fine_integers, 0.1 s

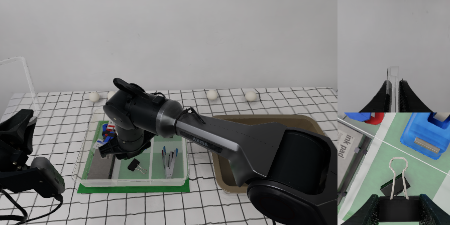R 317 127 81, 21 14 -97, 46 -89 -3, 32. L 267 283 269, 100 -6 0, 0 0 -100, 6. Camera 13 18 546, 69 2 -73, 0 -100 -3
31700,12728,8089,-29484,-7165,-3602,3218,26673,28294,26941,-11799,12546,-12521,587

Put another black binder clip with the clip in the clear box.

31724,13043,4572,-29804,-7462,-3248,2562,26659,28273,26969,-11786,12542,-12532,0
